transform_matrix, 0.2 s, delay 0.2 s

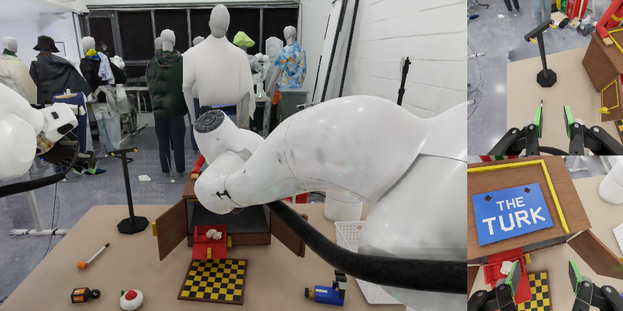R 492 -37 222, 58 -20 -79, -21 -97 9, 74. L 436 381 331, 71 -12 -69, -17 -99 0, 33. Camera -309 -22 623, 94 0 -33, 0 -100 -1
right matrix: 0.785 -0.210 0.582 0.492 -0.113 -0.974 -0.199 -0.037 0.609 0.090 -0.788 0.222; gripper: 0.074
left matrix: 0.683 -0.171 0.710 0.436 -0.120 -0.985 -0.122 0.381 0.720 -0.002 -0.693 0.331; gripper: 0.033

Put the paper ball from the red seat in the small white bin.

right matrix: 0.879 -0.027 0.475 0.481 -0.006 -0.999 -0.046 0.029 0.476 0.038 -0.879 0.158
left matrix: 0.681 -0.176 0.711 0.436 -0.124 -0.984 -0.125 0.378 0.722 -0.003 -0.692 0.332; gripper: 0.032
